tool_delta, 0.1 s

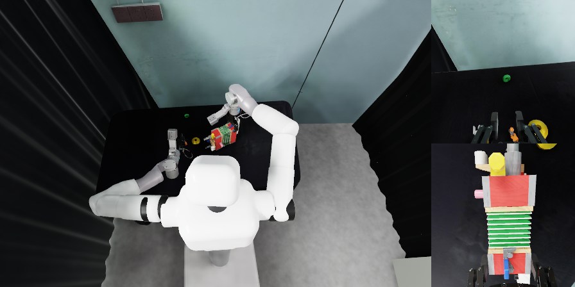R 93 1119 728, 0 100 0, -48 0 88, 60. L -206 1124 665, 3 37 93, 100 -1 -2, 29. Camera 1278, 0 88 48, 100 0 0

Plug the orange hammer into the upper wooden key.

R500500500500500500460 L500513496516496492501
